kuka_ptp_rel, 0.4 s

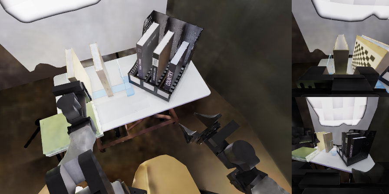R joints 42 79 32 42 -3 0, 304 40 165, 70 71 -8, 72 -70 0, 74. L joints 39 92 42 40 12 2, 376 516 135, 88 45 -17, 46 -89 0, 24. Camera 93 168 744, 44 8 -90, 19 -98 0

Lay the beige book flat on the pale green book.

L: PTP_REL {A1 -0.17, A2 -6.70, A3 8.10, A4 -15.17, A5 -0.18, A6 -0.03}
L: GRIP(0.0)
